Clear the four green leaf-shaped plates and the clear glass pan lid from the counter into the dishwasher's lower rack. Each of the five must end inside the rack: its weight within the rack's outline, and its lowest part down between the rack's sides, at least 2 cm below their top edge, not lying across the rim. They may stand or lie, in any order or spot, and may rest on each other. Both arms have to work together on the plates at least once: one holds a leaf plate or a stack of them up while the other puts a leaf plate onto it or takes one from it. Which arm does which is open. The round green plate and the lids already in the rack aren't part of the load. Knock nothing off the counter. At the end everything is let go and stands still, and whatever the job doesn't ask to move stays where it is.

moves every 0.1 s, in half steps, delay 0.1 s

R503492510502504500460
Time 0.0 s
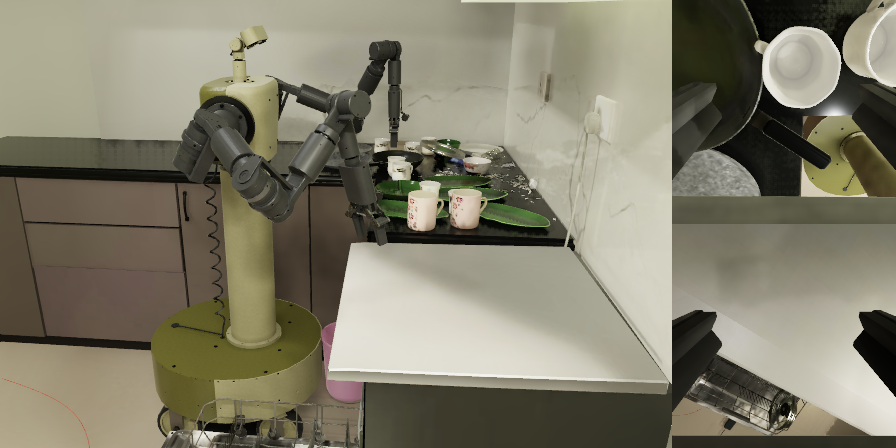C521 R523641584525597498547486413080e469601544 L553626784502600498487499401079e519593815

R508484521506508497460 L502496504
R514470537508514495460 L502496504
R519458550512520495475 L502498504
R525446570515526494494 L502498504
R529438581517534492500e551462547 L502498504
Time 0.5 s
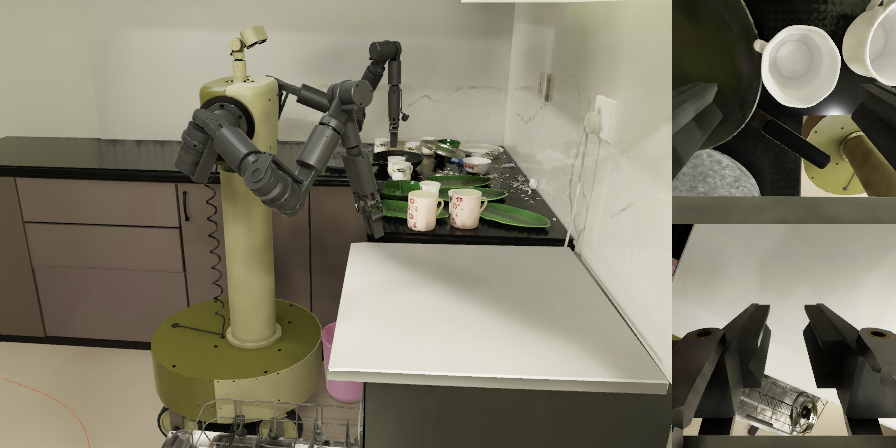C521 R526634592526596501534492406022e475599550 L553626784502600498488499401079e519593815

R530444593519534492500e550460551
R532450597521534492500
R533466605521536492500
R536480609519536492500
R536500611519534492500e534502571
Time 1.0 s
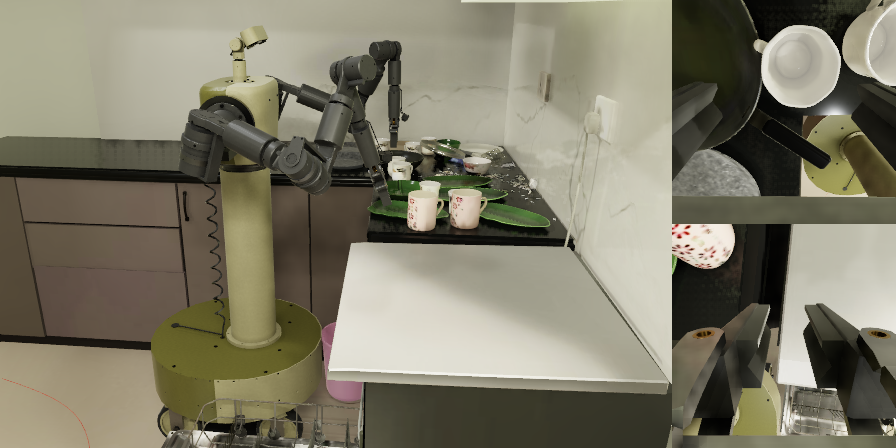C521 R534622617535594508497509400023e489594566 L553626784502600498488499401079e519593815

R536514609521536492500e525512566
R531526603519534492500
R529536600519532492500
R525536582515528492500
R521534566514522495500
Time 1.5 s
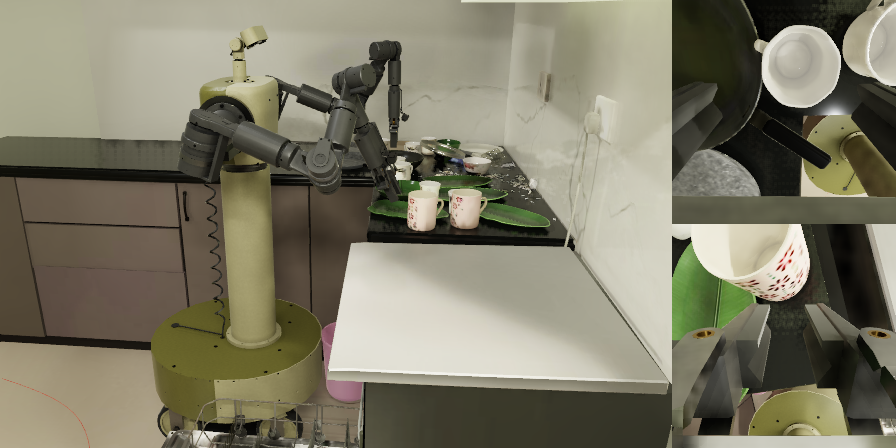C521 R542629643544589510465527410023e495599584 L553626784502600498487499401079e519593815

R515522547510514497500
R509514531506510497500
R506506517504504498500
R501500508
R500498504
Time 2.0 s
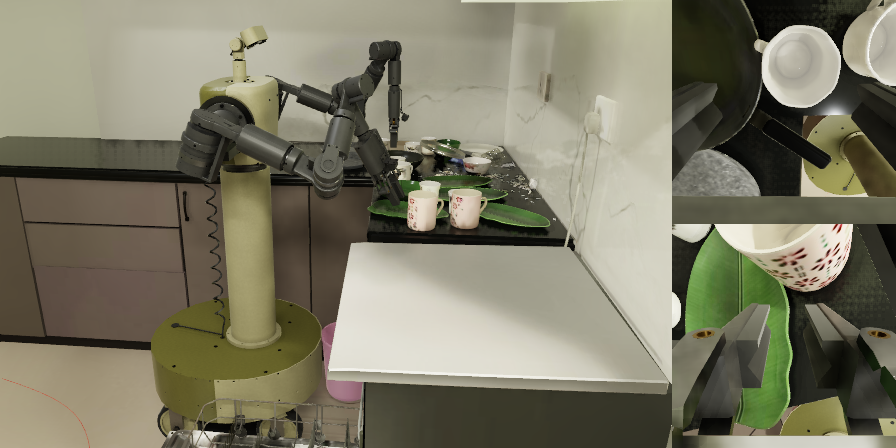C521 R545634652547588511457534416023e495604591 L553626784502600498487499401079e519593815

R502498504
R502498504
R502498504
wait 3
R505518510
R508536515500502500500
R508544515
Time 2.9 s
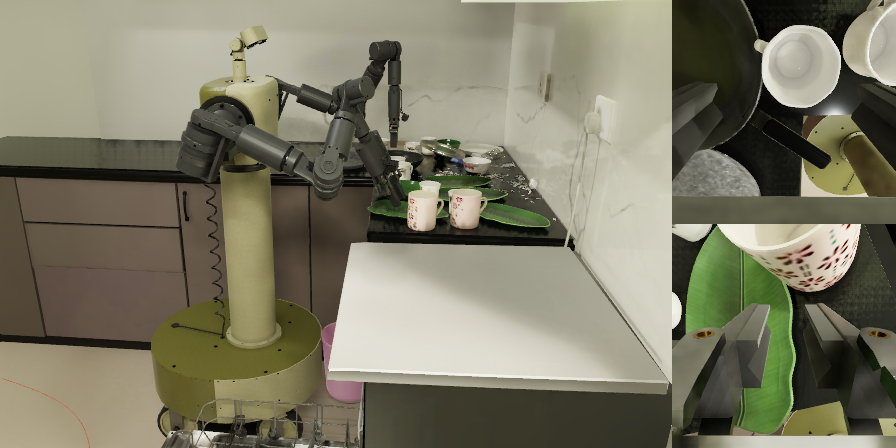C521 R546636653547587511457534416023e495605591 L553626784502600498487499401079e519593815

R510544517
R507532513
R505520510
R503516508
R503514508
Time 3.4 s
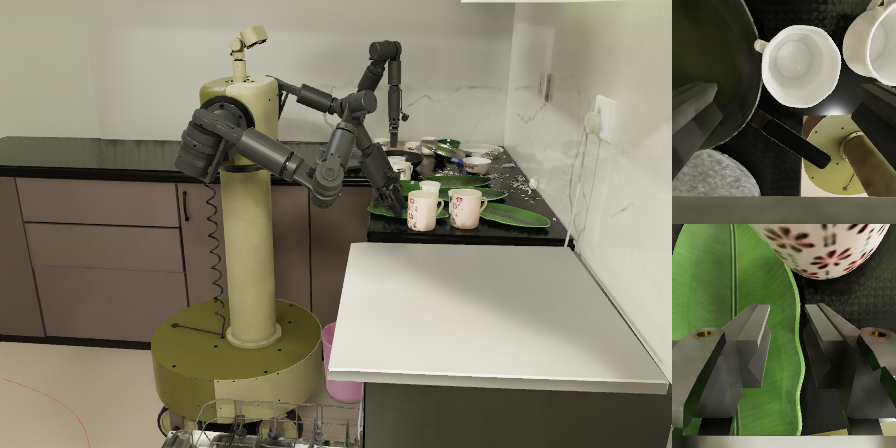C521 R548644657547587511456534417023e493610593 L553626784502600498487499401079e519593815

R502510504500502500493
R500508502500502500493
R500508500500500500490e501494492
R500506500e501492490
R500502500498500500487
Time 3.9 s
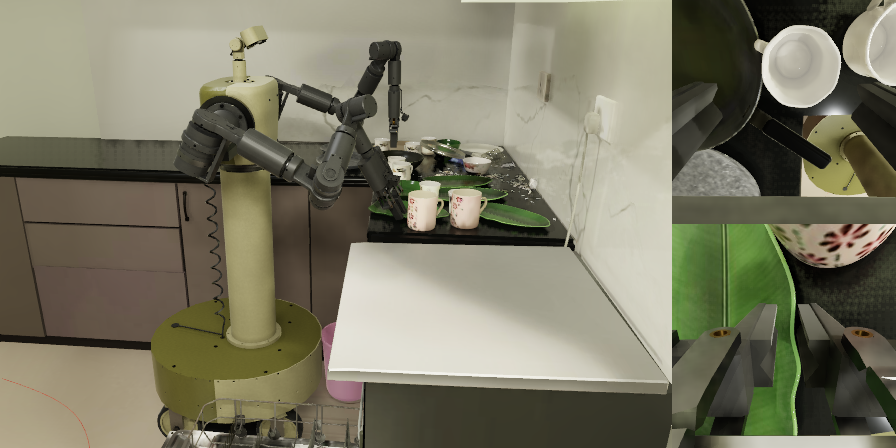C521 R548647658547587511456534417012e493611593 L553626784502600498487499401079e519593815

R500502500500500500489
R502500500500500500494
R502500500500500500494
R500500500500500500494
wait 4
R498494500502498498494
R496488500
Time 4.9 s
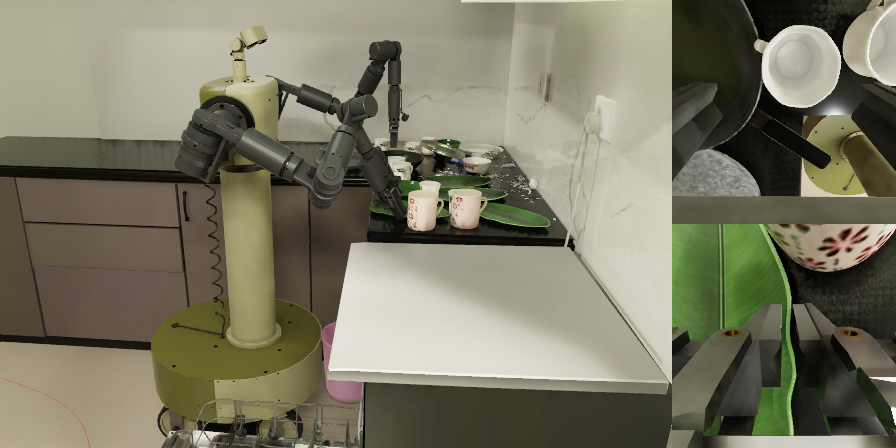C521 R548647658548587511456534417007e493611592 L553626784502600498487499401079e519593815

R492488499506498497494
R490490497510500495495 Le498484522
R491490495512500495500 Le497482526
R492488499512500495500
R496478500511502493500
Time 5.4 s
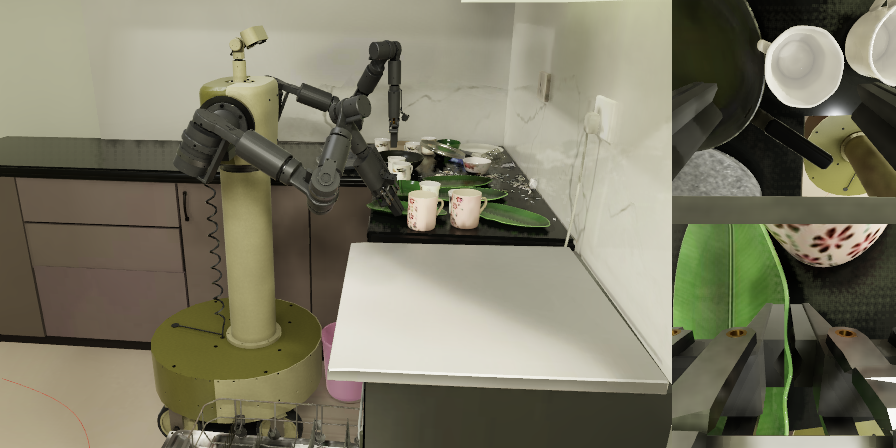C521 R546644658551584517459542419004e491613588 L553626784502600499488499401079e519591818

R500468504513500493498e497488470
R505456506515500492500e499482468
R505448506515500492500 Le496484521
R500438504515500492500 Le496484521
R500500500500500500500
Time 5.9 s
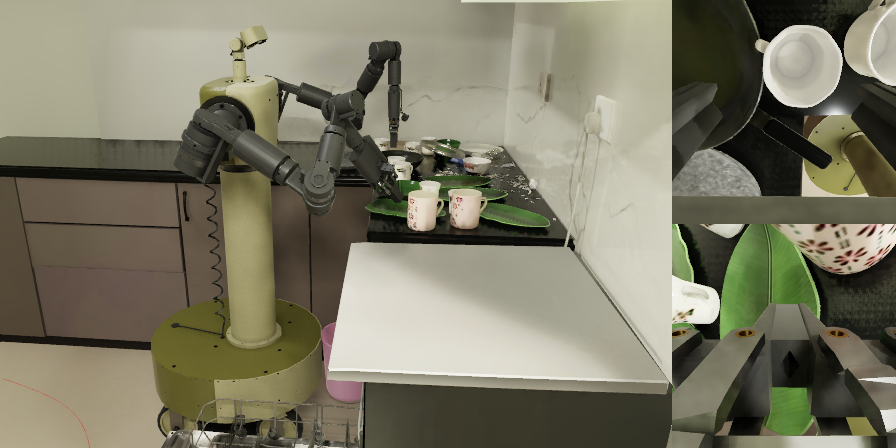C521 R546633659556577529462555426000e490611582 L553626784502600499487499401079e519590819

R500500500500500500500
R498484502
R500490502
hold
hold
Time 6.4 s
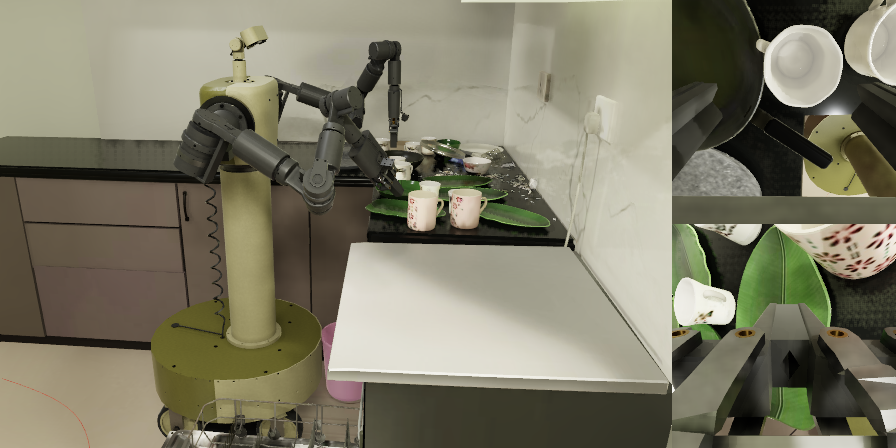C521 R546630659558576530463557427000e490610581 L553626784502600499487499401079e519589820

hold
hold
R498502496498500502524
R495506494497498506524
R495510488493496511521
R490512485492496515505
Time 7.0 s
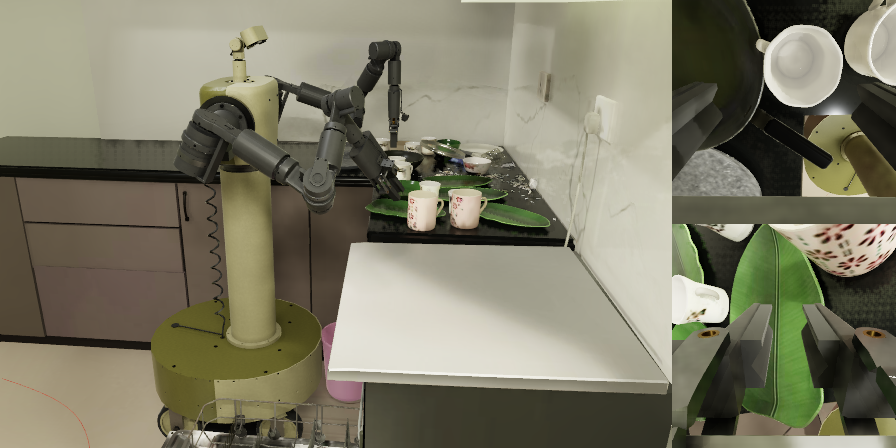C521 R546632658554579529461554425022e491609581 L553626784502600499487499401079e519589820

R490512485492496517500e510468497
R490512483490496517500e510468497
R493508487491498511500
R495506492497498506500
R496504498
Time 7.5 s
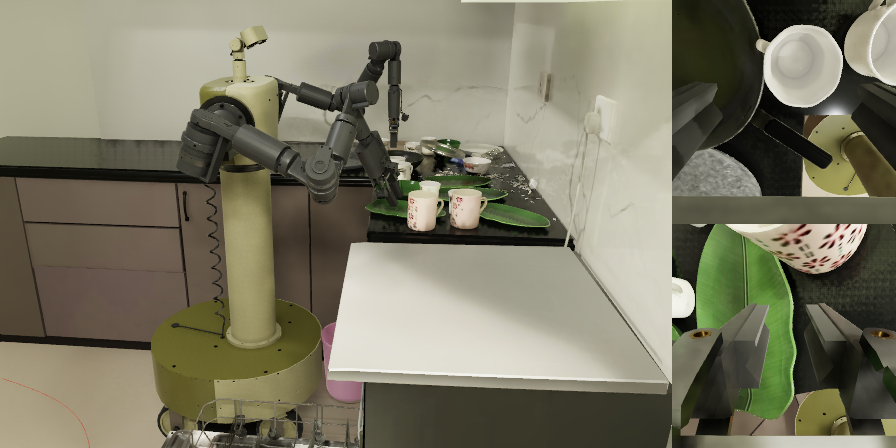C521 R543635654543587524457543420024e493604581 L553626784502600499487499401079e519589820

hold
hold
hold
R505516508
R510534517
R512538519498502500500
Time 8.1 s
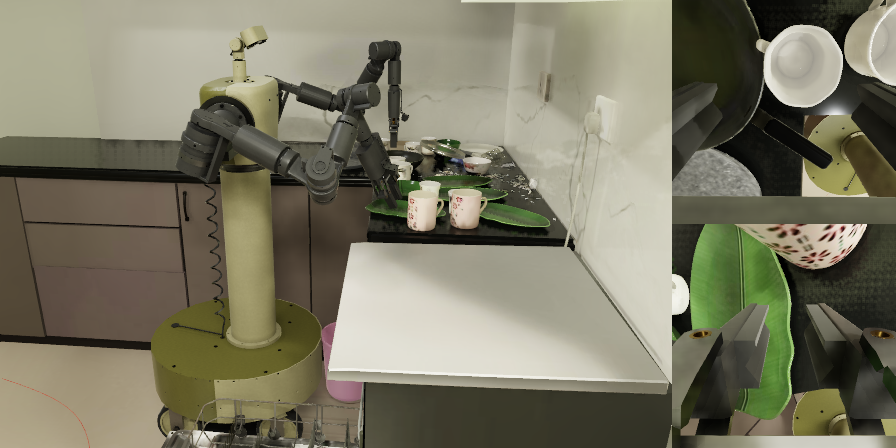C521 R544637655542588524457542420024e493605582 L553626784502600499487499401079e519589820

R512538519
R510530517
R505520512
R505516510
R505514508
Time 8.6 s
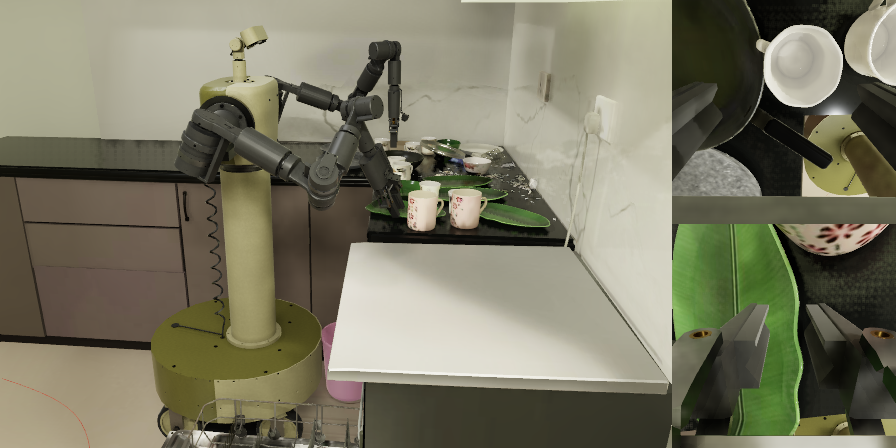C521 R546645659542588523456542420024e492609585 L553626784502600499487499401079e519589820

R503510506500500500491
R500508502500500500491
R500508502500500500489
R502508502
R500504500500500500488e501494494
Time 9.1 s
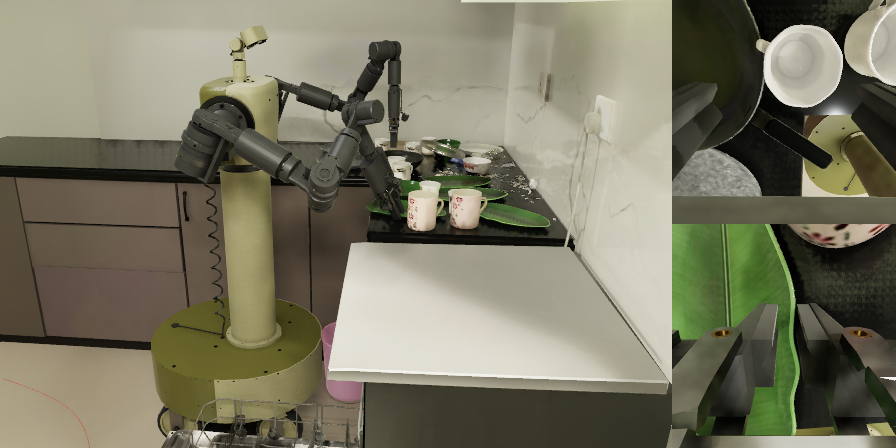C521 R547648660542588523456542420012e491610586 L553626784502600499487499401079e519589820

R500500500500500500490e501492494
R500500500500500500494
R500500500500500500494
R500500500500500500494
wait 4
R498494500502498500494
R496488498
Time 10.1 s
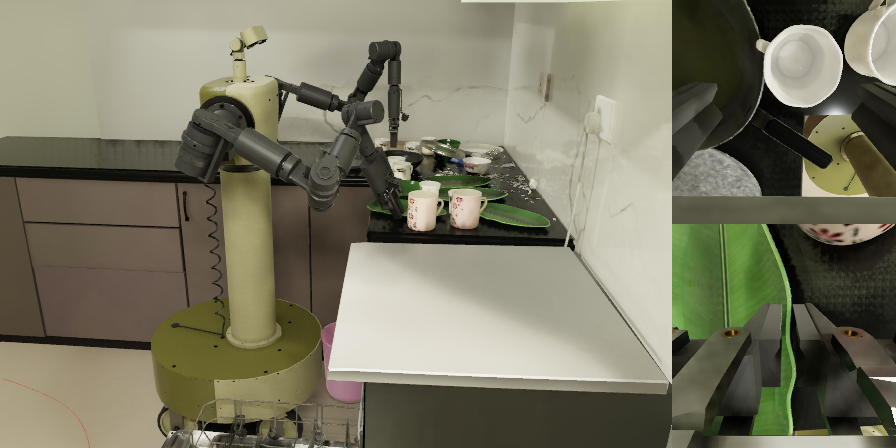C521 R547648661542588524457542420007e491610585 L553626784502600499487499401079e519589820

R494490497506500497494
R492492497508500495494
R489494495508500497495
R489492495508500497495
R489490495510500495495
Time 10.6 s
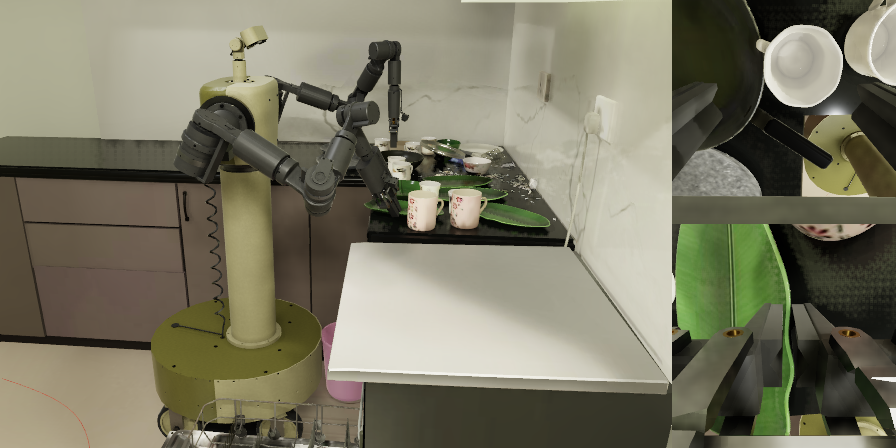C521 R544646660544585528458547422006e489611580 L553626784502600499487499401079e519589820

R492488497510500495496 Le499492510
R494476499512500495496e490490467 Le499492510
R494464503513500493496e492484465
R496456500513500493497
R496448502513500493498
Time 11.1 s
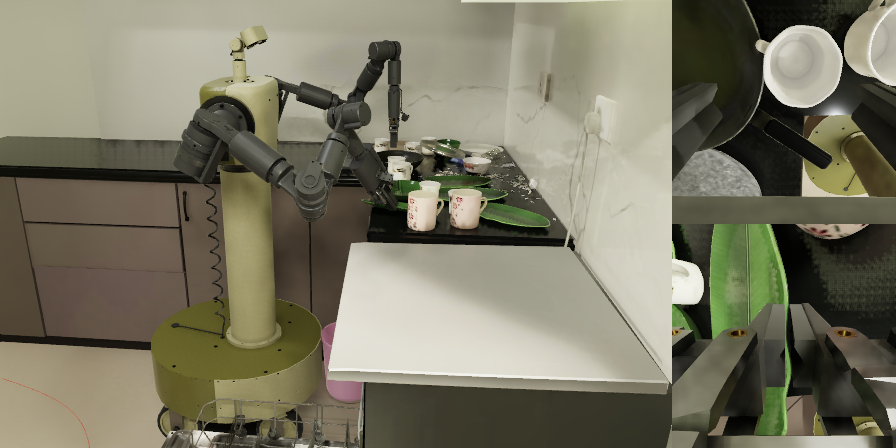C521 R542640660548579537461557428003e487611573 L553626784502600499487499401079e519588821

R496438500511500493498
R494430499510500495499
R493420495508502495499 L505496489492500501460
R491416493506500495499e512440485 L510492479486502501460
R491418493506500497499e510436483 L518486458472502503463
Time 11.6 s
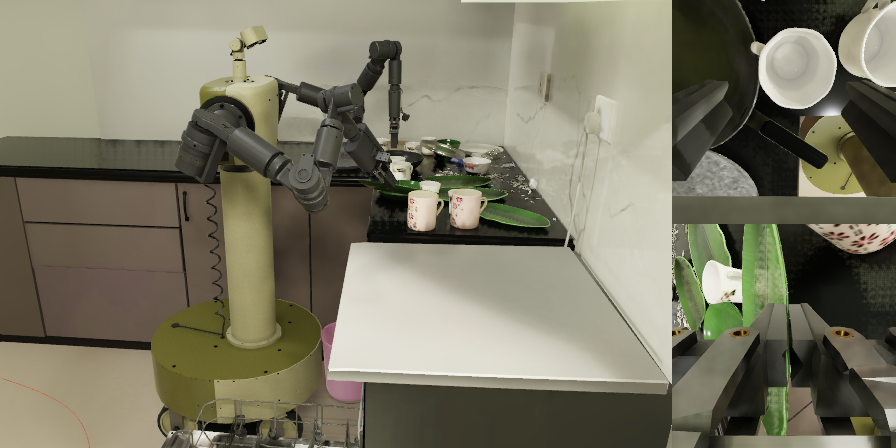C521 R540621660552573544464566434002e488605569 L554625783502600495487496401059e519588822

R491420491506500497499 L524480439460502504483
R504458504508498495499 L534472420448504505500
R516494516508496495499 L542466405436504507500
R533510531514494495499 L543462397430504507500
R547514545521492492499 L543460393428506508500
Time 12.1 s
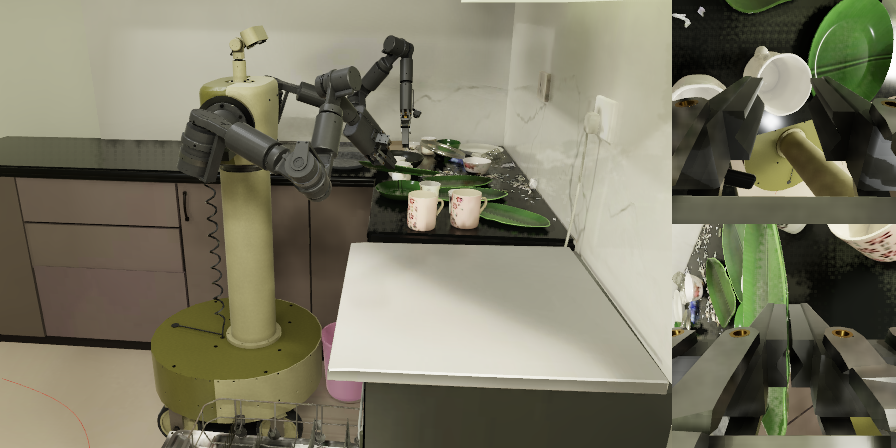C521 R541610661554568551469572437002e488599567 L563618763496587450485450415030e518590821

R558520556527488489499e471570493 L539466395435506509500e502532464
R567524563531486489499e468578501 L535472398441504508500e504530457
R562520556529490491499 L526480405452502505500
R552518551525492491499 L519494414464502506500
R536514536517494494499 L509506431478502504500
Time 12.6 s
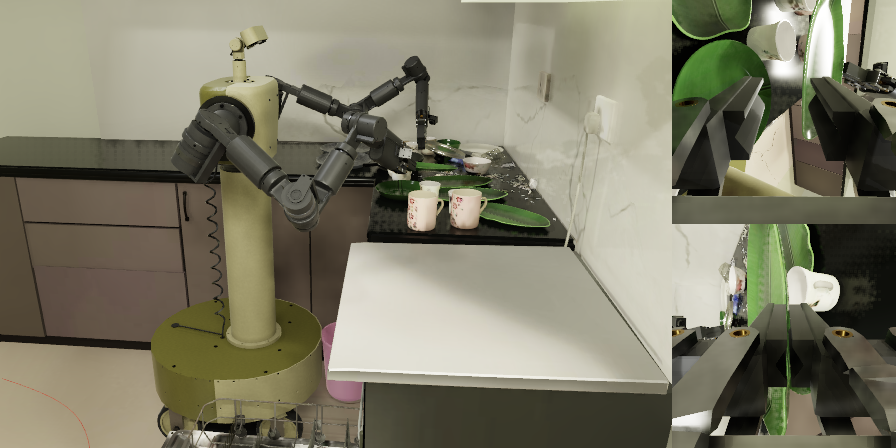C521 R558615675553547570483587454002e482617568 L572611735489548413486413454030e518598813

R522510522512496497499 L502510445488500501500
R511502511506498499499 L498510464
L498508478
L499504490
hold
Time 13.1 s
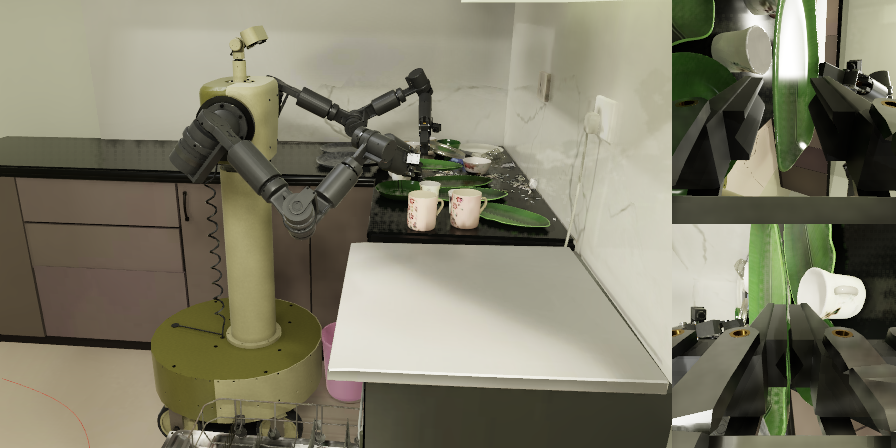C521 R562617680552541575486591460002e480623572 L572612724488540409487408462030e518603807

hold
hold
L499508494496500502500
L497516488494500503500
L494526481490500503500
L493532475488500503500
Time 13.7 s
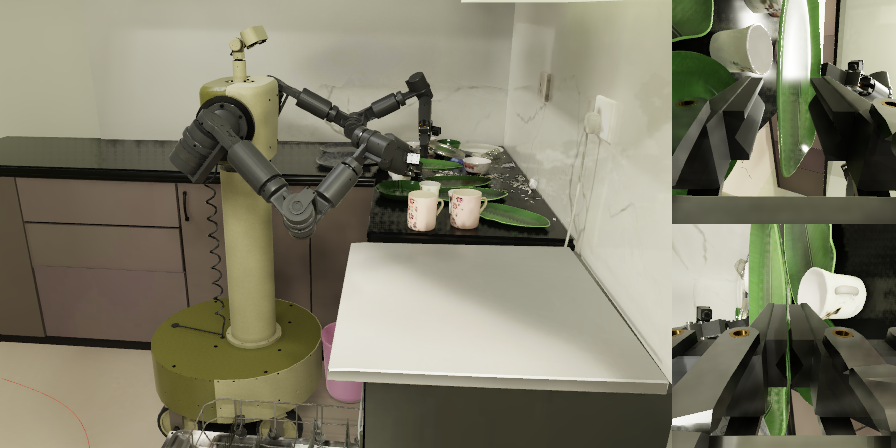C521 R562617680552541575486591460002e480623572 L572615722488537408488407464030e517606806

L495526470492500503500
L495518468
L495514468
L497512468
L497510474
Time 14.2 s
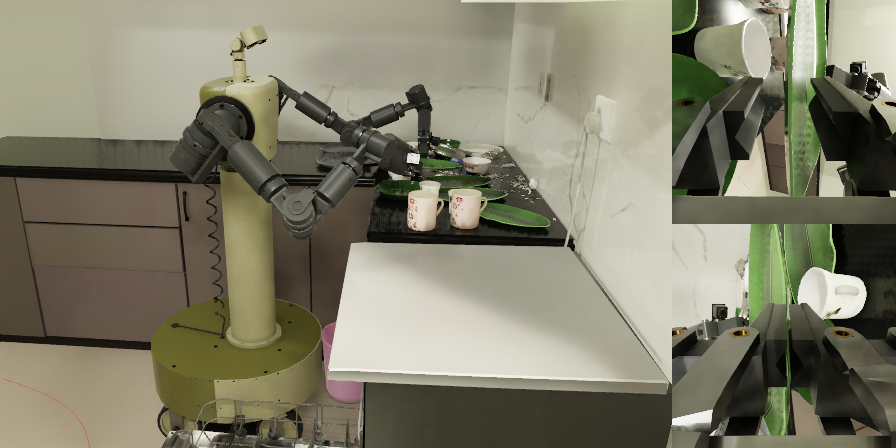C521 R562617680552541575486591460002e480623572 L571620714487532406490405469030e515612802

L496506480
L499502490498500500470
L500500498498500500470
L500500500500500500481
hold
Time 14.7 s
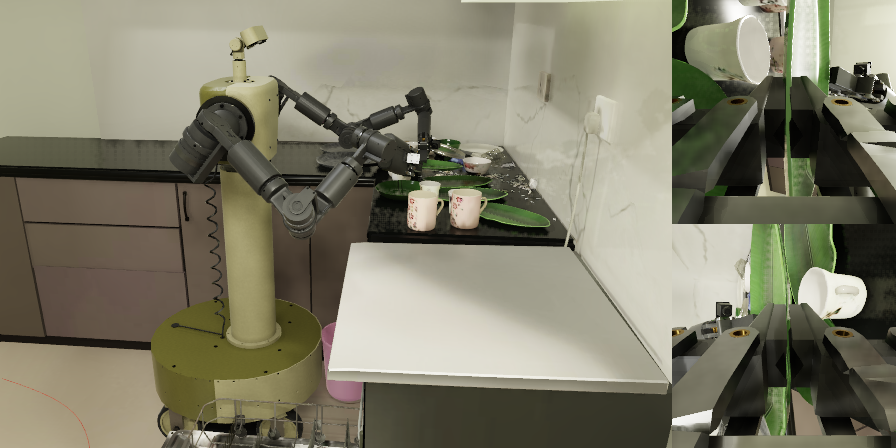C521 R562617680552541575486591460002e480623572 L570621711487532406489405470002e515613800

hold
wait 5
R500500500500500500514
R500500500500500500509
R500500500500500500508
hold
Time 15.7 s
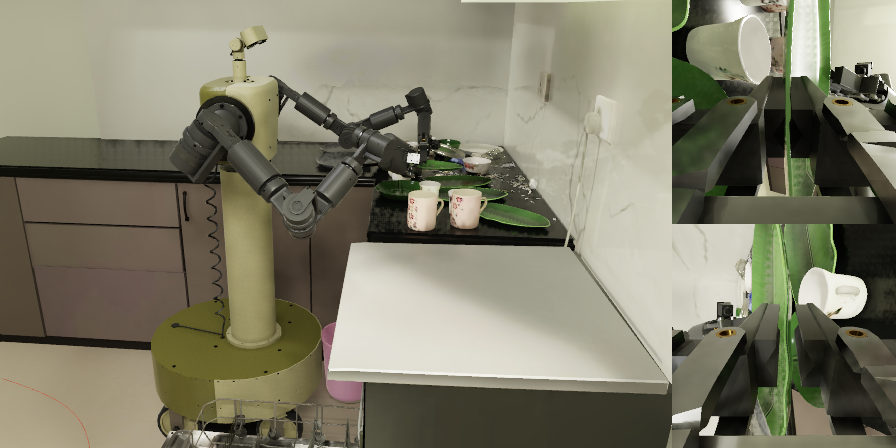C521 R562617680552541575486591460010e480623571 L570622711487532406490405470002e515614800

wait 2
R495498494
R493494491
R488492483
R485490473
R498492462496502500500
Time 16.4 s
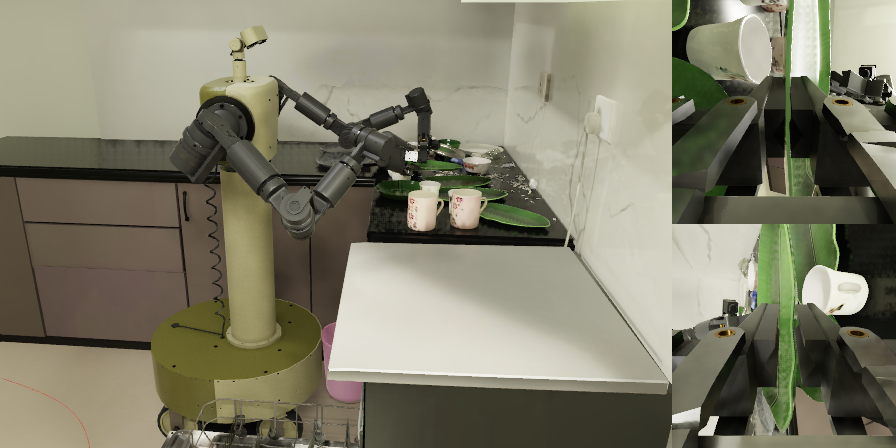C521 R560614678552540575487591461011e479622570 L570622711487532406490405470002e514614800

R509494455494504501500
R533496450490506499514
R553500446488508499514
R576504444484510502511
R596508442480512502500
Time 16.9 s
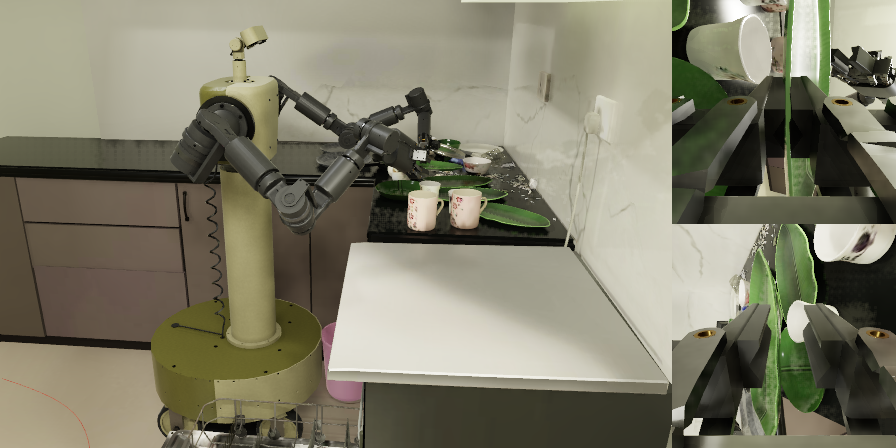C521 R568614665556546569484587454023e481616566 L570622711487532406490405470002e514614800

R604504441480512502500
R607500442480512502500
R608502440480514502500
R605500443480512500500
R595512448480512500500
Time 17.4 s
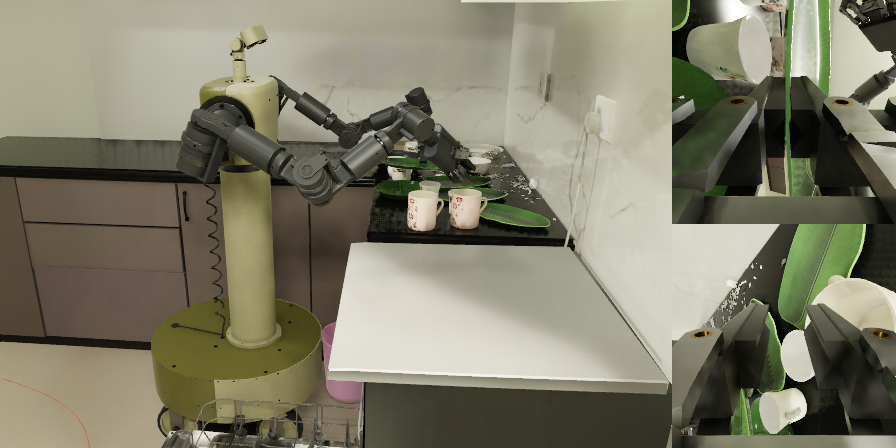C521 R597615648562559552477577440024e491601574 L570622711487532406490405470002e514614800

R587526453480514502500
R574544460480512502500
R561562467482512502500
R544562477486510499500
R529564487488508501500
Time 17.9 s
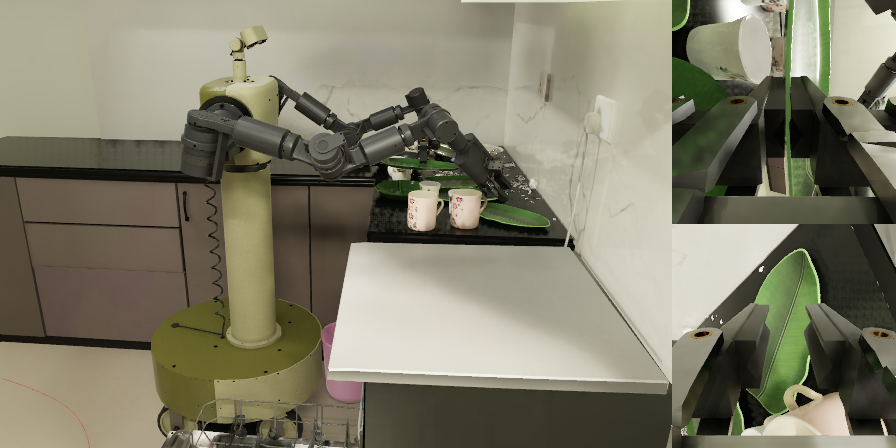C521 R618626636567567533468565431024e497591587 L570622711487532406490405470002e514614800

R517548492490506501500
R510532495494502501500
R504516498
R500504500
hold
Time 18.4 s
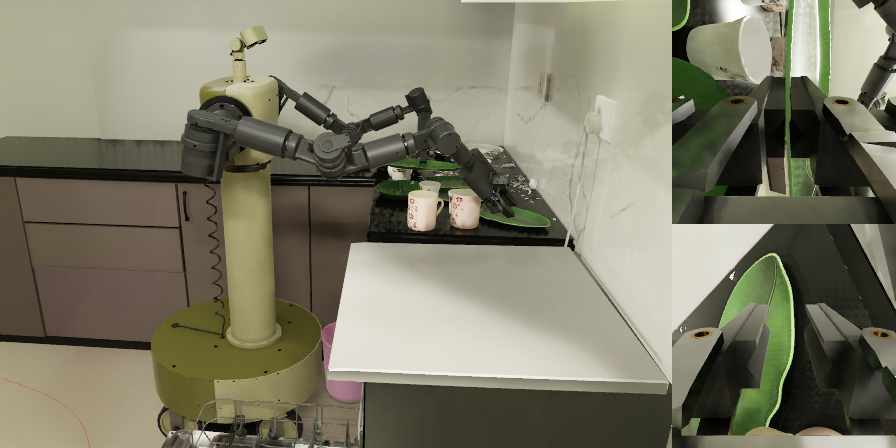C521 R621635634567569526466560428024e498592592 L570622711487532406490405470002e514614800

hold
R503516510498500500500
R508530521496498500500
R507534525496496500500
R507534527498496502500
R506528521
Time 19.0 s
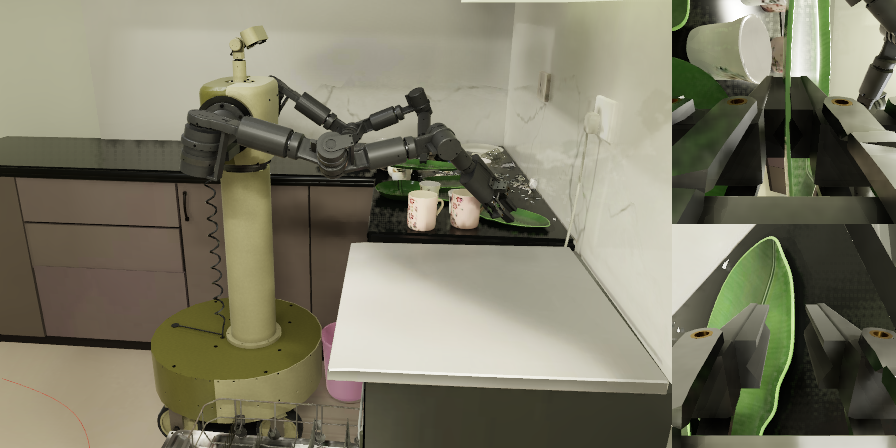C521 R623641638566570526467558426024e498592596 L570622711487532406490405470002e514614800

R506518519
R508512517
R505514514
R503510508500500500492
R503510506500500500492
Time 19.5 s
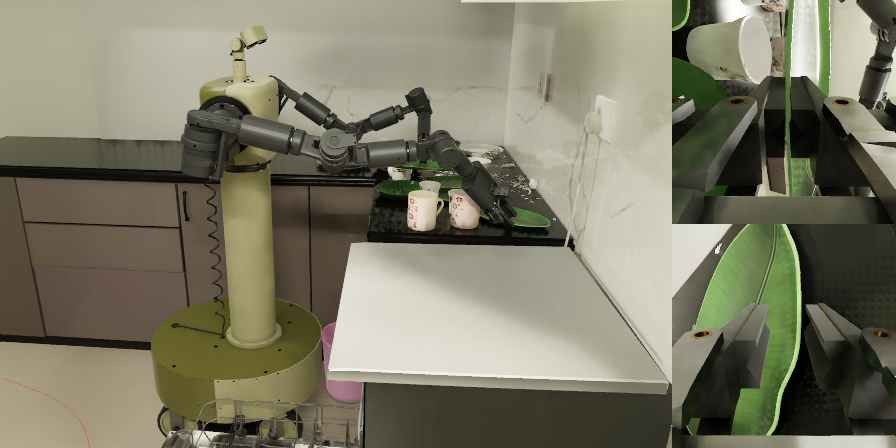C521 R625646642566571526467558426023e499590603 L570622711487532406490405470002e514614800

R502510504500500500489
R500508504
R500504502500500500488
R500502500500500500490
hold
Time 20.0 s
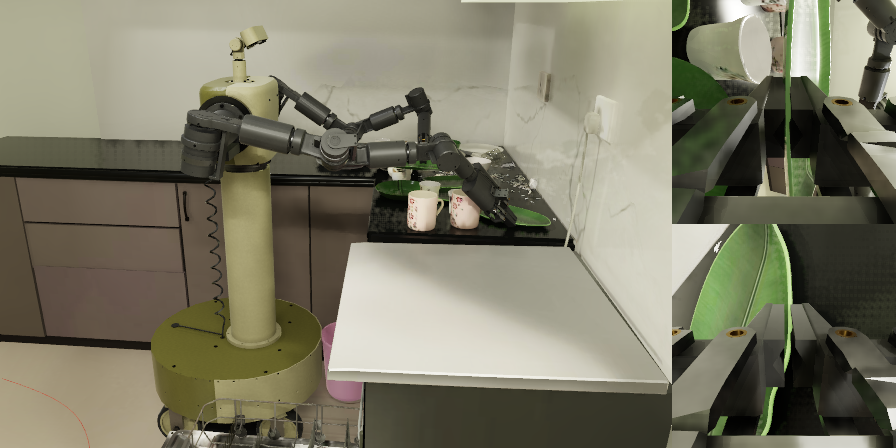C521 R625647643566570526467559426004e499590604 L570622711487532406490405470002e514614800

hold
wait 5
R500494500502500498497
R500488502504500498497
R498492502508500497497
R500490500510500497497
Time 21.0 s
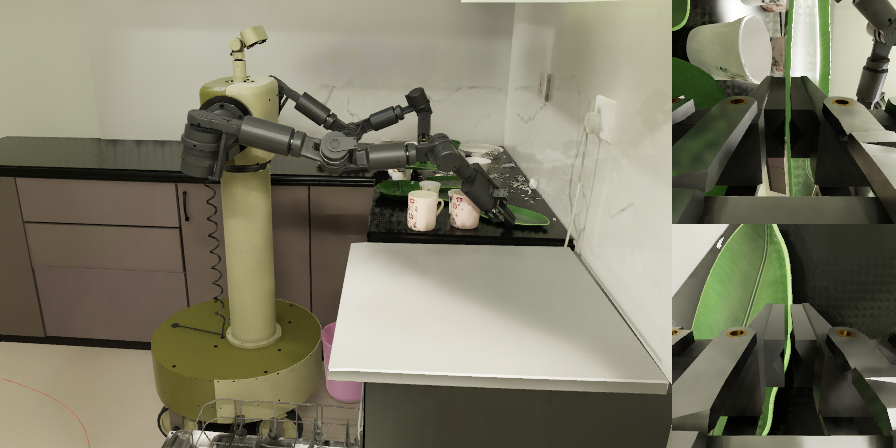C521 R625647644567569528468560427004e499593603 L570622711487532406490405470002e514614800

R500488500512500495497
R500488500512500495497
R502482500515500494498
R502474502521500492498
R500458500521500492498
